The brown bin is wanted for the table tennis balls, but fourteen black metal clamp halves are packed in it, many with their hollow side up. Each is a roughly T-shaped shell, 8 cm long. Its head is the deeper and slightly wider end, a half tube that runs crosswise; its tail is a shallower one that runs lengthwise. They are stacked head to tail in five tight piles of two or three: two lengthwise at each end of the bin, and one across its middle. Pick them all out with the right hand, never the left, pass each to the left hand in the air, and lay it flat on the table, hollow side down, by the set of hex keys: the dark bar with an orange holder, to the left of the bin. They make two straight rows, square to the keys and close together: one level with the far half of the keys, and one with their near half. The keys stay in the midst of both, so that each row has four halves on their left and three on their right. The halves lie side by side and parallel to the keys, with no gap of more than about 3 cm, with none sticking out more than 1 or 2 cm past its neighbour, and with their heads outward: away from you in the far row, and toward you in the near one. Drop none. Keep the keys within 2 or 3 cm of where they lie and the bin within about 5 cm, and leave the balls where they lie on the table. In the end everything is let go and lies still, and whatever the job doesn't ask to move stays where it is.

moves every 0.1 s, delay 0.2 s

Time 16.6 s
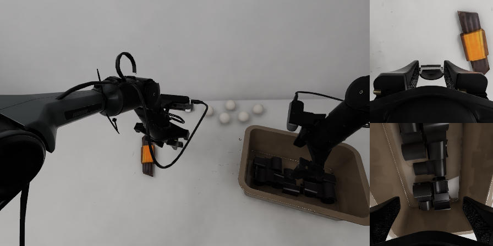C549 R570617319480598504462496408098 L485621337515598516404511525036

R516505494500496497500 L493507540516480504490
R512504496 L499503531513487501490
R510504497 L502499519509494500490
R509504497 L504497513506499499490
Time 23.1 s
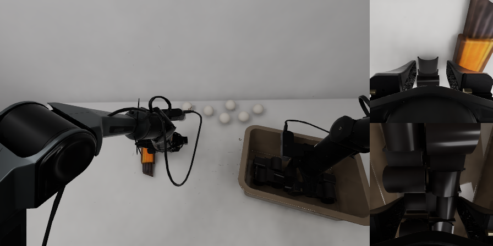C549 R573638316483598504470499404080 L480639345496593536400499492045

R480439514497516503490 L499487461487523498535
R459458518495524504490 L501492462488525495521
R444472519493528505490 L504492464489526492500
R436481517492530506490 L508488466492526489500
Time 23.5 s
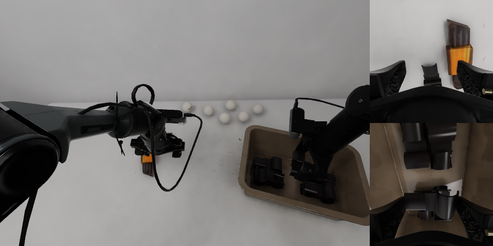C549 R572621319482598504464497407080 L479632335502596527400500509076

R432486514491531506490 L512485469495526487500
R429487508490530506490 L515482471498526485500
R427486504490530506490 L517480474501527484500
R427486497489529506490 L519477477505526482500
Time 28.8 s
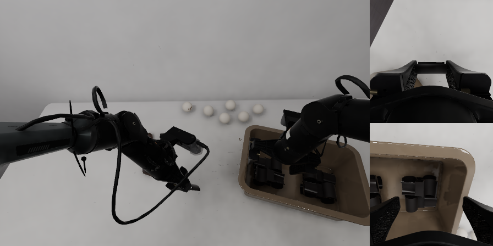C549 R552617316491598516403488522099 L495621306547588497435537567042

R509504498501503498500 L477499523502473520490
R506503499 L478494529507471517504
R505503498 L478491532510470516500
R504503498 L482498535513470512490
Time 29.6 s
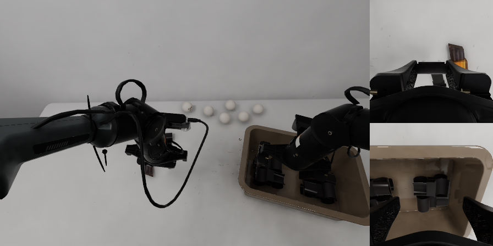C549 R557619314495598519405490529099 L481621320504598520401501514042

L505504521510490498490
L505501513506496498504
L504499509504499498500
L504498506503500499490
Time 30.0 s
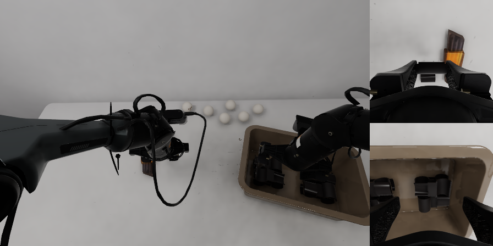C549 R558619314496598519405490529099 L480624328496594534400498493042

L503498505
L502499505502500499504
L502499504
L502499504501500499490
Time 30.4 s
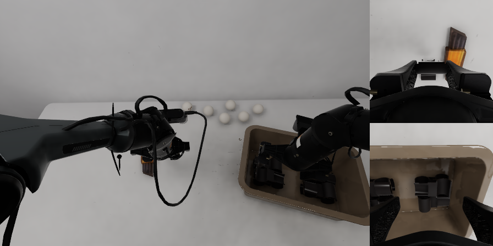C549 R558619314496598519405490529099 L481624329496593536400499492042

L501499503
L500499502501500500504
hold
L500500500500500500490
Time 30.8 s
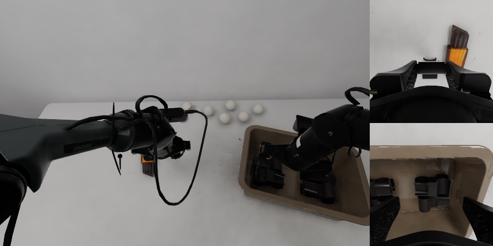C549 R558619314496598519405490529099 L481624330496593537400499492042

hold
L500501499500500500504
R499506501 L500507500500500500507
R499511503 L500513500
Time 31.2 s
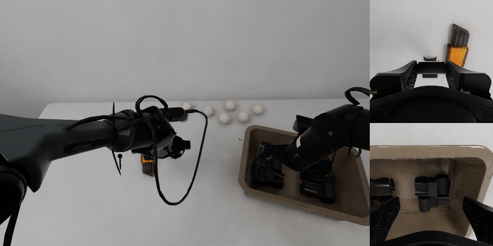C549 R558619314496598519405490529099 L481624331497593538400500492042

R499526506499499500500 L499523498
R499537508 L498530494
R498537508 L499529489
R498532507 L500524484
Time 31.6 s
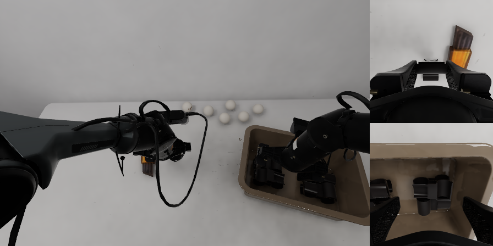C549 R558624315496598519405490529099 L482628331497592538400500492042

R498523506 L501520484
R499517504 L501524482
R499510502 L501527483
R500505500 L500529485497501501500
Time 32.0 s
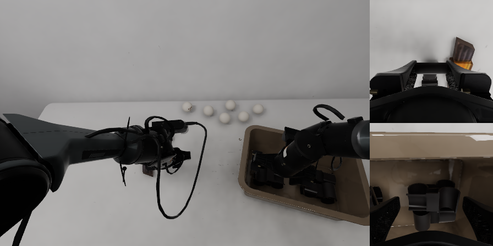C549 R557633317496598519405490529099 L482633329497592540400500491042

R500502500 L499527487497501501500
R500502499 L498523488
R500502499 L498517490
R500502499 L497512492
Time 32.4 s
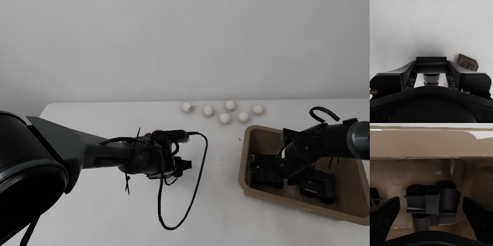C549 R557635318496598519405490528099 L483640325497592539400501492042

L497509493
L497508493
L497508493
L497508493
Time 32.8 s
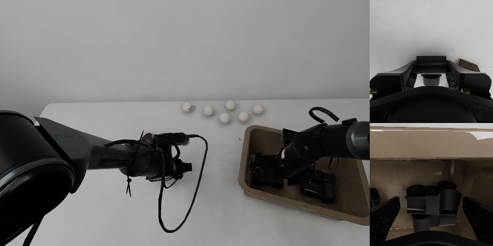C549 R557636318496598519405490528099 L483642325498592540400501492042

L497507493
L498506494
L498505495
L498504495
R500500500500499500471 L498504495499500501514
R500500500500499500471 L498504495499500501509
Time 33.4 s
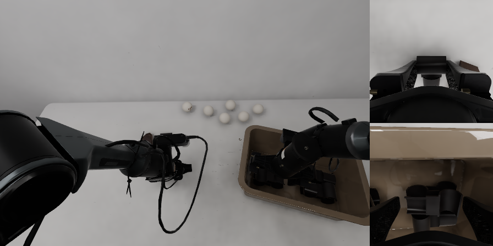C549 R557636318496598519405490528099 L483642325498592539400501492042

R500500500500499500485 L498502498
R500500500500500500491
R500500500500500500491
R500500500500500500491
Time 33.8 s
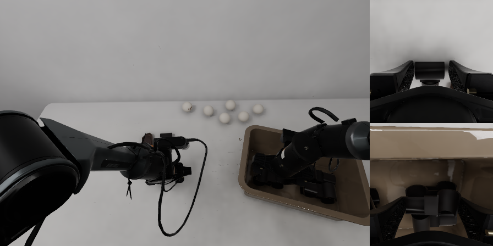C549 R557636318496598519405490528080 L482644323497592538400500492052

R500495499 L500497500
R501491498 L500494500
R502476495 L500483495
R502462493 L500471491500499501500
R495452479498498507490 L496463481496491497500
R487447468496496513490 L492459475491483494500
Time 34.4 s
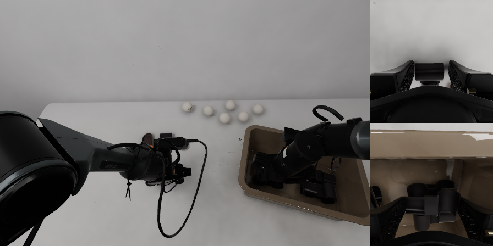C549 R557634317496598519405490528080 L482644322497593537400500493051

R473452459496492523490 L492466468484476490540
R463461452496490530490 L496473464480473487540
R456463457501488534490 L505475463478473483528
R452459465506488536490 L515473464478475479508
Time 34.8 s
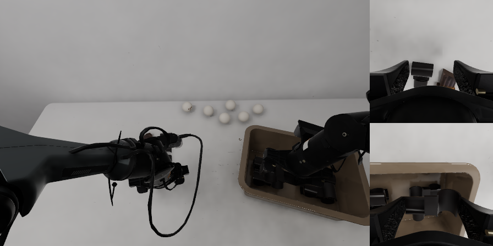C549 R553617307480597515406476524080 L480634312496597524404502474076

R455453475512489535490 L526466466478478475500
R458449482516490535490 L533461467479480473500
R464444488521492533490 L540453471480483470500
R468441492524494532490 L544447476482485468500
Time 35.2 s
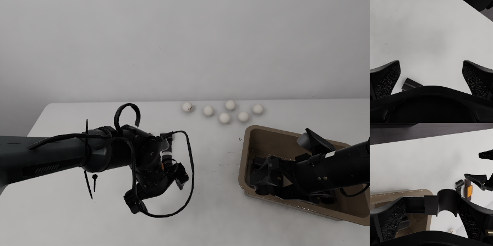C549 R540605296444581517419442510080 L484627299513599499417510445093

R476439496528497529490 L546439482484487465500
R481437499529499528490 L547432487486488463500
R489441501529501524490 L545424493489490461500
R494444501527502521490 L542418497492491460500
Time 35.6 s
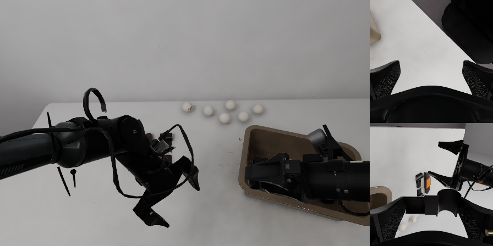C549 R531590294422556529440421491080 L495615290541590484432518429093

R497457500521502516490 L536412502495492459500
R499467499516501512490 L531408505498492459500
R499478498510500507490 L522413507500493463500
R498485497506499505490 L516419507502494466500
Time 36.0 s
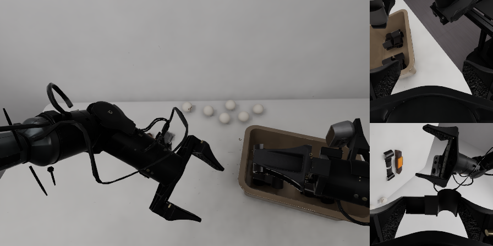C549 R529575295414527544457415470080 L509594288575563481453531417093

R497488497504499503490 L515435506504496473500
R497490497503499503490 L516446505505497478500
R498490497503499503490 L522463502505498485500
R498491498502499502490 L528474499505500490500
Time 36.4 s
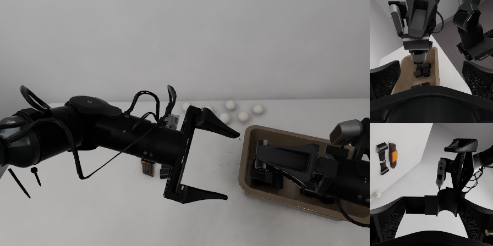C549 R530572295414521547460415465080 L516571291594530488475541412093

R498493498 L528483499505500494500
R498494498 L525489500504499496500
R498495498 L515489502504499496500
R499496499 L508487503504499496500
